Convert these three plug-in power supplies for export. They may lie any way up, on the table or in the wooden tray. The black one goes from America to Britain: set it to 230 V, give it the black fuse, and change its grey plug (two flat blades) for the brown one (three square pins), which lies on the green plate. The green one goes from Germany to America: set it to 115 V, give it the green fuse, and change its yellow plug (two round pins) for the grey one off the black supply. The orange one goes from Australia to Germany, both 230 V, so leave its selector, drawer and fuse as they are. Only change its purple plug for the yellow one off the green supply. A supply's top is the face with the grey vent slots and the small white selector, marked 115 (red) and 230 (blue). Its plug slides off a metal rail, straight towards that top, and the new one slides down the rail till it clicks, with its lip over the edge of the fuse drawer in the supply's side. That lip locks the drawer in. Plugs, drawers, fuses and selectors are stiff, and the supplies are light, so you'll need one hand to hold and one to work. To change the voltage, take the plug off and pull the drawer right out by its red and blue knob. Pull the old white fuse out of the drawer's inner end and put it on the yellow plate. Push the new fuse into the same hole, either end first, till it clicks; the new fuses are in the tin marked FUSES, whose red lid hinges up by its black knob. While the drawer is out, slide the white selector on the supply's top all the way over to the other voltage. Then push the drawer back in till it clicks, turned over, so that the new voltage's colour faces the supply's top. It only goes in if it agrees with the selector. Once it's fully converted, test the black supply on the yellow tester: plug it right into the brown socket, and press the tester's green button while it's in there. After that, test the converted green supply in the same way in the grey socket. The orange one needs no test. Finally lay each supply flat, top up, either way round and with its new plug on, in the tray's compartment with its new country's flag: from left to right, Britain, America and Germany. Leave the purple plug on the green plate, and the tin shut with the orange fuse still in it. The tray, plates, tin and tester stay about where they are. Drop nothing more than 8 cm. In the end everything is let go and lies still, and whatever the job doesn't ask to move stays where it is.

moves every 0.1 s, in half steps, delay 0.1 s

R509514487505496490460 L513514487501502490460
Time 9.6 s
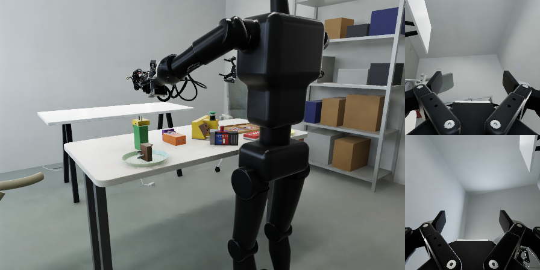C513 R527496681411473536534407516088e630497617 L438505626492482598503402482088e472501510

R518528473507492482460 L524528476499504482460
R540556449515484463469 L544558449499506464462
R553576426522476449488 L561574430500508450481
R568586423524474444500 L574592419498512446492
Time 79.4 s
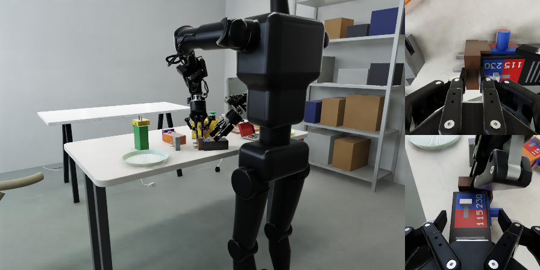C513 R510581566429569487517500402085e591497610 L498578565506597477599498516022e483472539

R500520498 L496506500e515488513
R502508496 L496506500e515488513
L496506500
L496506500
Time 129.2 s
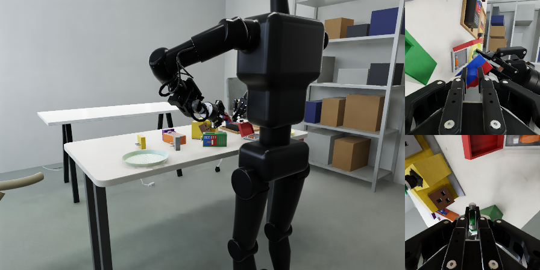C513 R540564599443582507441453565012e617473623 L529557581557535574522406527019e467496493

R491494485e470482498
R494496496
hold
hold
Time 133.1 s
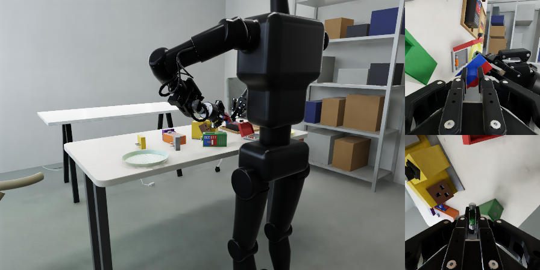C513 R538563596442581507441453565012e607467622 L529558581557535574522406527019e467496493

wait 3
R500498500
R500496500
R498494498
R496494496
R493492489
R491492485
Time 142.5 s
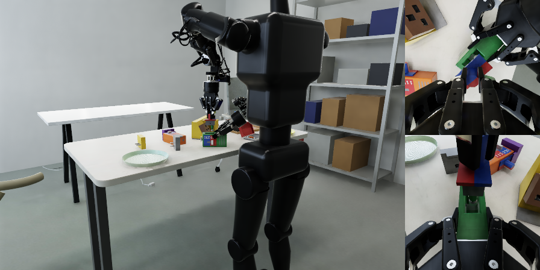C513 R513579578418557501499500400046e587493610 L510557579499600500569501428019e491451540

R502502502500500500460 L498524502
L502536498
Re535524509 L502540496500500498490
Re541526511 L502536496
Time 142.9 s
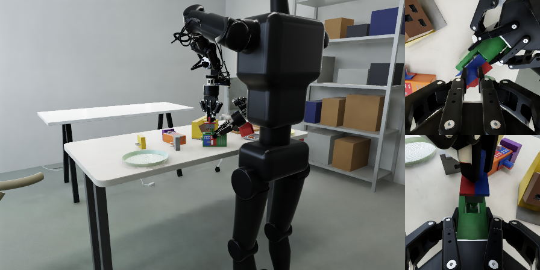C513 R513579578418557501499500400046e589494610 L510562579498600501569502428019e492453542

L500530498
L500526498
L500524498
Re528520504 L500522498
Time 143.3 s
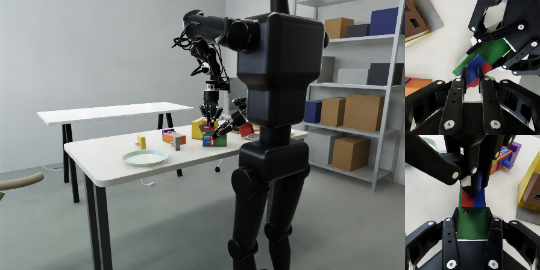C513 R513579578418557501498499400046e593497611 L510568579499600500569501428019e492457543

Re532522504 L500522500
L500520498
L500506498
hold
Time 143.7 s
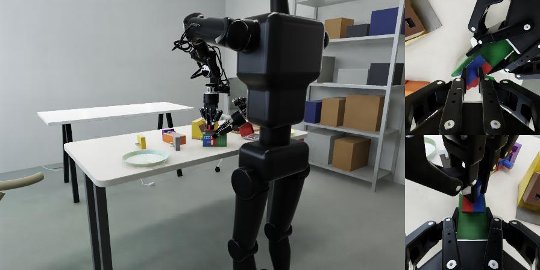C513 R513579578418557501499500400046e596499612 L510570579499600501569501428019e492459544

hold
L500508498
L500512498
L500516498
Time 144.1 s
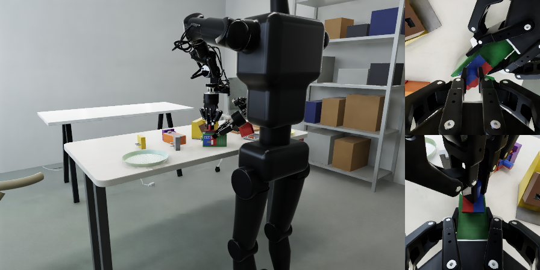C513 R513579578418557501499500400046e596499612 L510571579499600501569501428019e492459544

L500518498
L500516498
L500514498e490516497
L502510500e490514497
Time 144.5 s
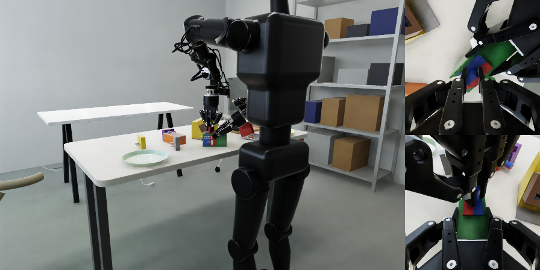C513 R513579578418557501499500400046e597499612 L510573579499600500569501428019e492461545

L502510500
L502508500
L502508500
L502508500
L502508500
L502508500
L502508500
L502508500
L502508500
L502508500
L502508500
L502508500
L502504500502500500524
L502498500502500500524
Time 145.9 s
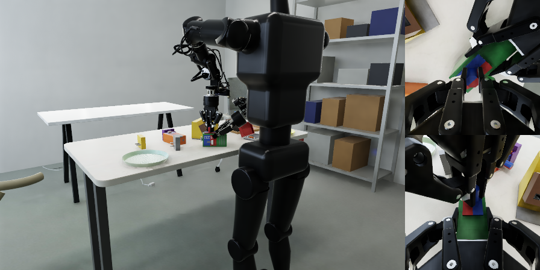C513 R513579578418557501499500400046e597499612 L510573579498600500569501428021e491462544

L502470498502500498518
L502444500
L491454483516490495500
L484472465531480492500
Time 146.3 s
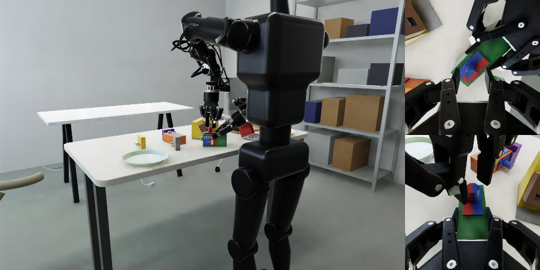C513 R513579578418557501499500400046e597499612 L510567578499600504570504428041e488458540

L475500430543466485500
L470518416556458480500
L461532397554456478500
L461532405554454478500
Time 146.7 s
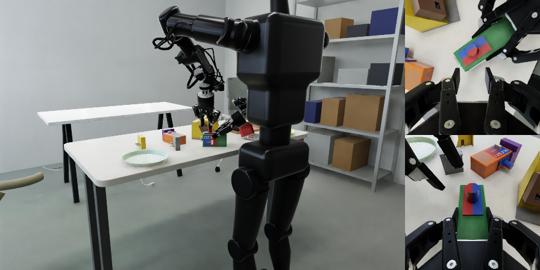C513 R513579578418557501499500400046e597499612 L505567568503591542584520450041e471460520

L450534414552452478500
L441538422552454478500
L424542436551454482500e510618332
L412544442553450482500e534616356
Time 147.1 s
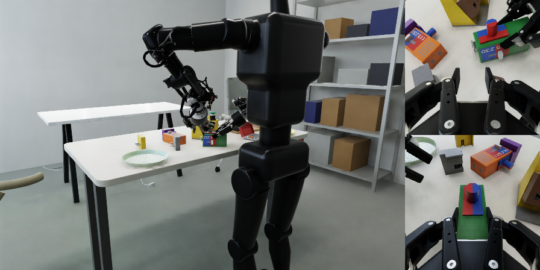C513 R513579578418557501499500400046e597499612 L495571558498563578597519486041e463480493

L412544448553452482500e568618361
L421550448547458481500
L440534464539466485500e668618342
L435530457533466488500e684608373
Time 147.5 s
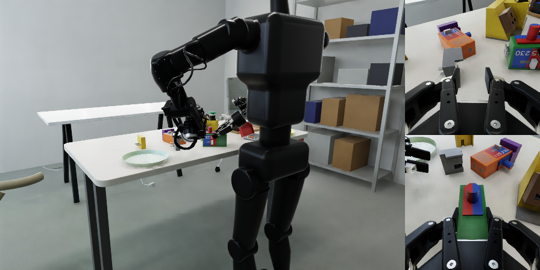C513 R513579578418557501499500400046e597499612 L483575555484534593599507514041e475500467

L436530443519470493500e645574408
L448530440506476496500e600542441
L475524456498484498500e548514473
L499506490
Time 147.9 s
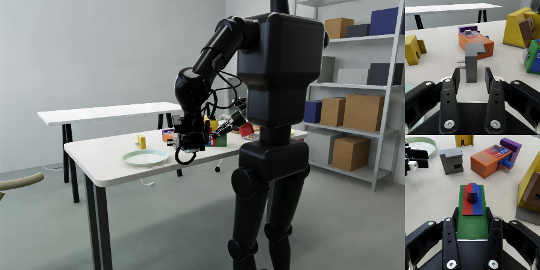C513 R513579578418557501499500400046e597499612 L475579549473525593596502527041e494512454

hold
L502498502
L502498502
L502496502
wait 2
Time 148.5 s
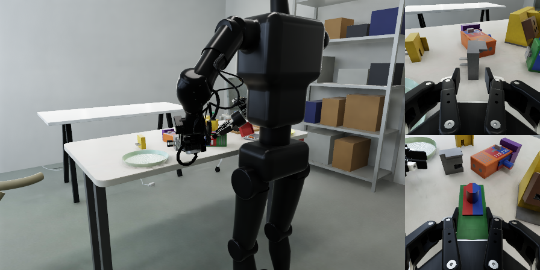C513 R513579578418557501499500400046e597499612 L475579549472525593596501528041e495512454

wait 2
L497508514
L492518528
L489520539
L489518543
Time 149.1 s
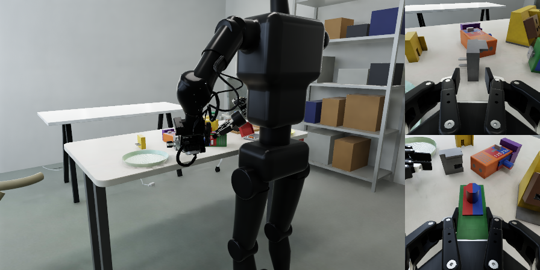C513 R513579578418557501499500400046e597499612 L474581552472525593596501529041e495515456

L491512539e512526525
L492508531e513522519
L493502516
L498500506
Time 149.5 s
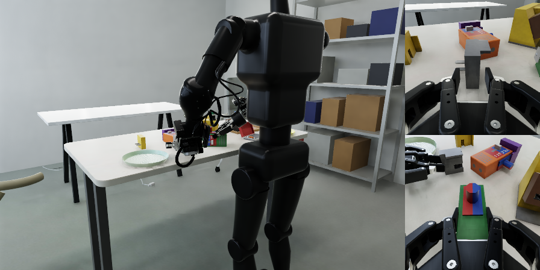C513 R513579578418557501499500400046e597499612 L472583558472525593596501528041e497519460

hold
hold
L500500502502500500460
L500500502502500500460
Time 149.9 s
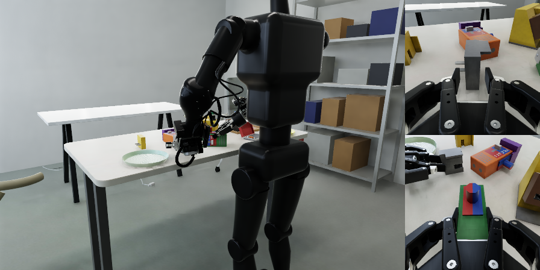C513 R513579578418557501499500400046e597499612 L472583559472524593596501528034e497519461

L498500500500500500473
L498500500500500500479
L500478500500500500479
L500456500500500500479
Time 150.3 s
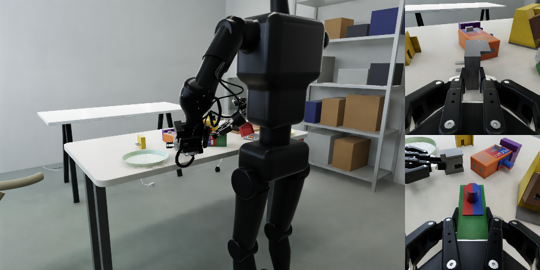C513 R513579578418557501499500400046e597499612 L472583559472524593596501529022e496519460

L533458492502514500490
L561474482500524500490
L590502472498532500490
L608516472500540500490
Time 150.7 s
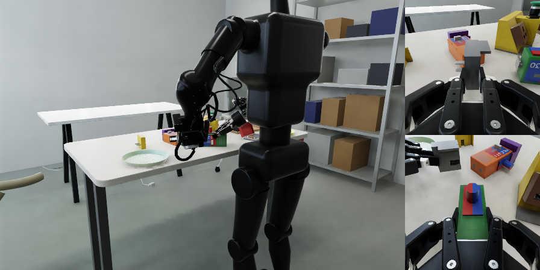C513 R513579578418557501499500400046e597499612 L480576557483524596598501517022e494514456

L583522488498530500490
L549518510498516500490
L526508532502508500490e511522519
L515508541
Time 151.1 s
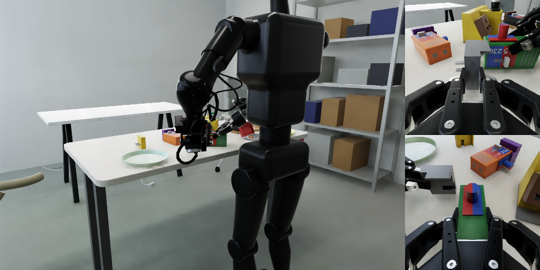C513 R513579578418557501499500400046e597499612 L495580556500525597600501499022e495515456

L512502531
L517498517
L513498515
L511498521
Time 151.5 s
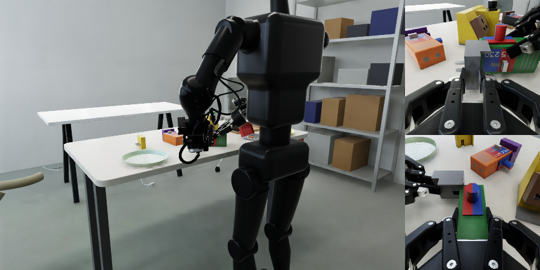C513 R513579578418557501499500400046e597499612 L497581562501525597600501499022e496518459

L506498525
L506498523e483502519
L503498512e483498515
L502498504
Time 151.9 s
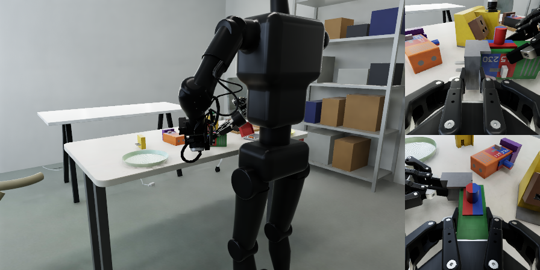C513 R513579578418557501499500400046e597499612 L498581566501524597600501499022e495519462

hold
hold
L501500510
L503500518
L502500522
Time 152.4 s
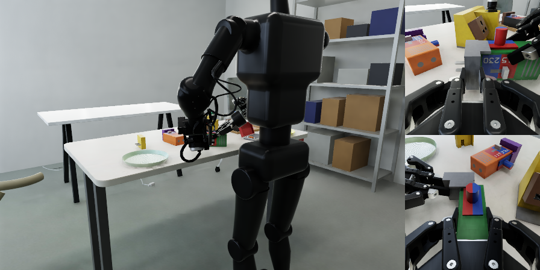C513 R513579578418557501499500400046e597499612 L498581567501524597600501499022e494519463

L502498522
L503498520
L503498518e485500519
L503500516e480498521
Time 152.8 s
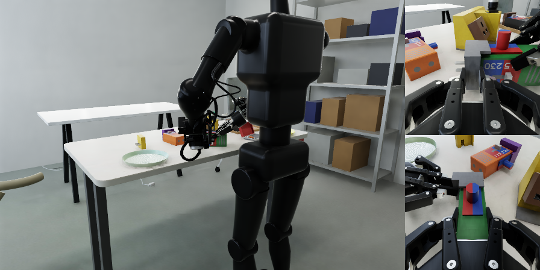C513 R513579578418557501499500400046e597499612 L498581571501524597600501499022e494520466

L501498518
R501500492 L501498512
R501500490 L502498506
R501500488 L502498504
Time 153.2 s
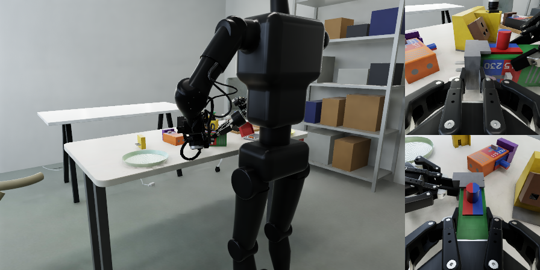C513 R513579580418557503497501400046e597499612 L498581573501525597600501499022e492520468

R501500488 L502498504
R501500488 L502498504
R501500488 L502498504
R501500488 L502498504
R501500488 L502498504
R501500488 L502498504
R501500488 L502498504
R501500488 L502498504
R501500488 L502498504
R501500488 L502498504
R501500488 L501498508
R501500488 L503498512
R501500488 L503498510
R501500486 L501498508
R499500484 L502498506
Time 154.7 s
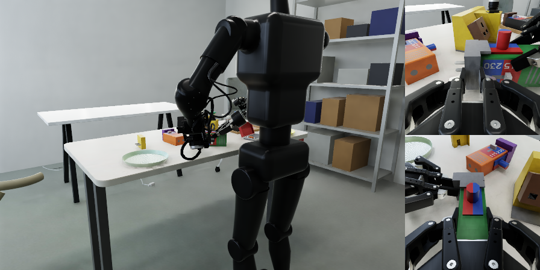C513 R513579580418557503497501400046e597499612 L498581573501524597600501499022e492520468

R499500484 L502498506
R499500484 L502498504
R499500484 L502498504
R499500484 L502498504
R499500484 L502498504
R499500484 L502498504
R499500484 L502498504
R499500484 L502498504
R499500484 L502498504
R499500484 L502498504
R501500484498496500540 L502498504
R501500484498496500540 L502498502
R499498488498498500535 L502498498
R492492495500500502516 L500498494
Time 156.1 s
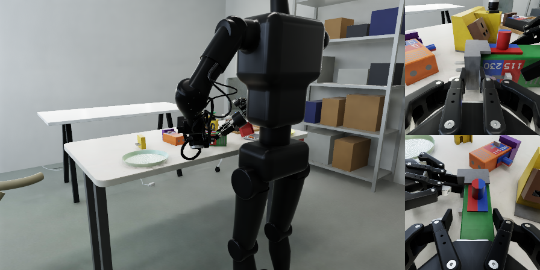C513 R514580579418558501498500400076e597499612 L498581574501524597600501499022e492520469

R496472498e522502508 L501498492
R504456498e531492516 L501500492e488492501
R512444497498498500500 L501500492e488492503
R513434487500494500500 L501500492
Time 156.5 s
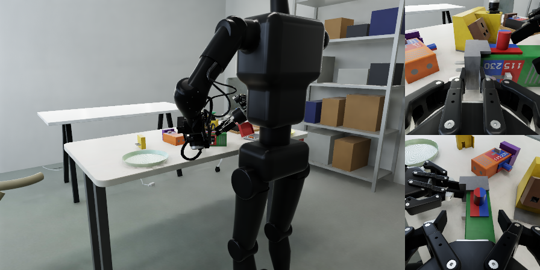C513 R514574577418558500500500400085e600498614 L498581573501524597600501499022e491520468

R506444466502484502500 L499496492494502500490
R504462442500474502500 L499492490490502499490
R503478452500478500500e506498502 L497482488476506502490
R502486470502486500500e512506501 L495474486460510503490
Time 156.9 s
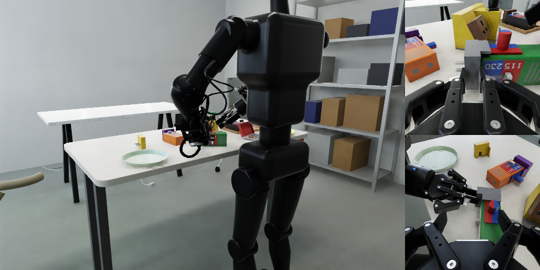C513 R516565568419557489513500401085e600492616 L498580571502531595600500498022e487516467

R501494490 L493468485452514505490e424416503
R500498498 L491468489449514506490e428422523
L492470493447514508490
L494472496447512508490
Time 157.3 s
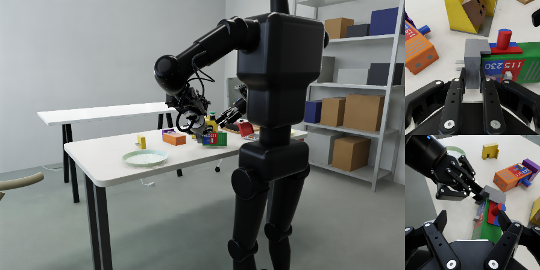C513 R516563566419557486517500401085e602493617 L497577568508564576599500489022e475503469

L494474500447508510490
Re516514499 L496478506447504510490
Re518516499 L503482510449500508490
L505484512451496507490
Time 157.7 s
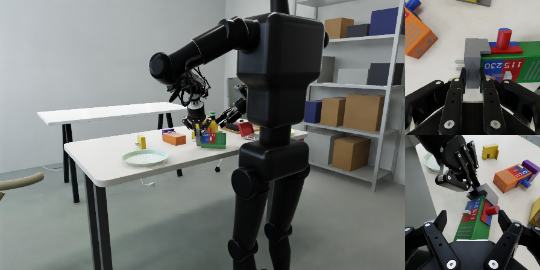C513 R516563566419557486517501401085e603494617 L496574565506591541599500486022e469499484

L507490511454488505490e461342684
L484494501447480510490e493298706
L460496501441470516490e534336691
Re516516497 L451496507439464518490e570386669
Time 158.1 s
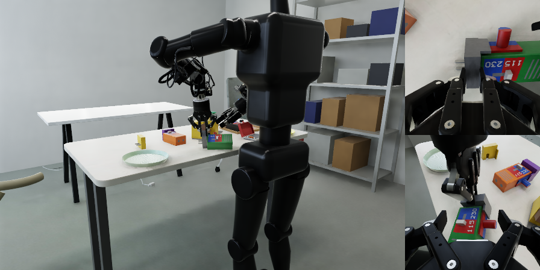C513 R516563566419557486517500401085e604495616 L502575563508599508600493494022e467484511

Re518518497 L463498517453468513490e575442626
L483506519468478506490
L495512508482490501490
L498512504494498502490
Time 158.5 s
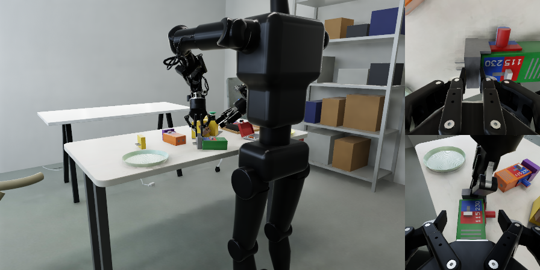C513 R516563566419557486517500401085e606496616 L496576564504597478599500515022e478472534

L500510498e519488519
Re518516497 L500510498e521482520
Re516516497 L496502502
L496502502
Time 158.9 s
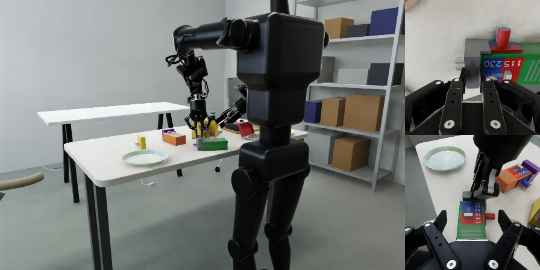C513 R516563566419557486517501401085e607498616 L497578564504597476599500516022e482472538

L496502502
L496502500
L496502500
L496502500
hold
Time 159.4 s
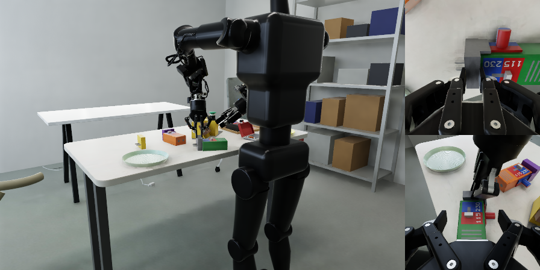C513 R516563566419557486517500401085e607498616 L497578564504597476599500516022e482471538

hold
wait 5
R488520497
R476542496
R472562492
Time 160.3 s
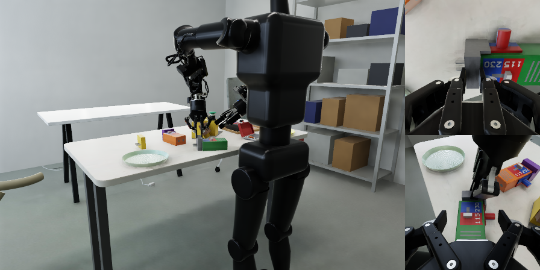C513 R514566566419557487517501401085e607500614 L497578564504597476599500516022e482471538

R474572492
R484566493e494546468
R494554496e504542470
R498544498
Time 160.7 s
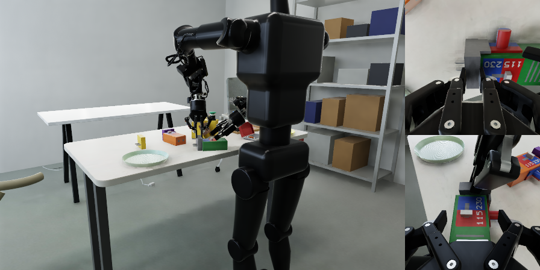C513 R510579565419557486517501402085e604508609 L497578564504597476599500516022e482471538

R498536498
R500520496
R500506496
hold
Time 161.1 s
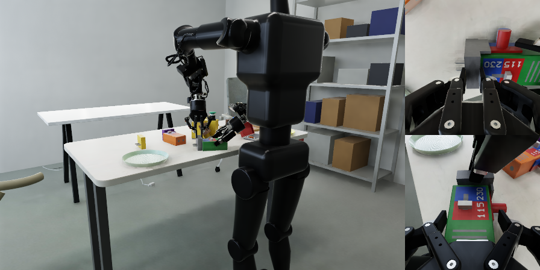C513 R510585565419557487517501401085e604511606 L497578564504597476599500516022e482471538

hold
hold
hold
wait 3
R500500500500500500460 L498500500500500500517
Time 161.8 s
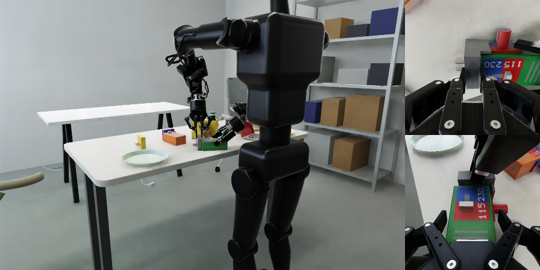C513 R510584565419557486517500401085e604511606 L497578564504597476599500516022e482471538

R500500500500500500460 L498498500500500500517
R500500500500500500460 L500492500500500500514
R500502500500500500460 L504486502e517470515
R500502500500500500460 L505460514502498496500e523448516
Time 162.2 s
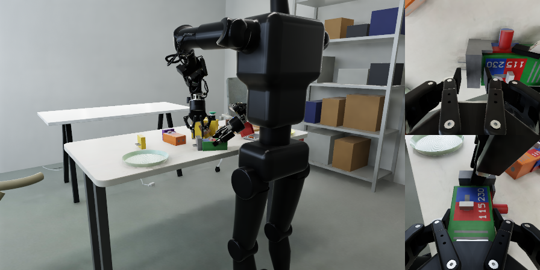C513 R510584565419557486517500401069e604512606 L496577564503597476599501516037e482470538

R502500500500500500460e512508497 L502436526504498498500
Re512510495 L516438561517478489500
L526450588528462478500
L530456608538452473500
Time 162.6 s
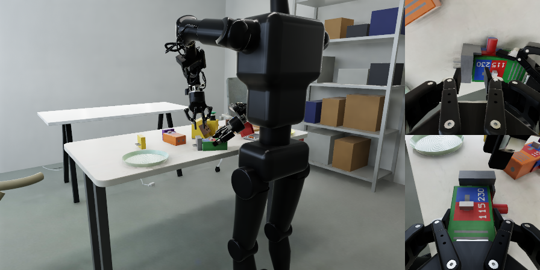C513 R510584565419557486517500401069e605512606 L498567572512598485596493527037e484461539

L534458617540446469500e483486481
R514478503 L536458613540444467500e483494483
R528454506 L530458614540446471500
R552426524505502490490 L538458611540446467500
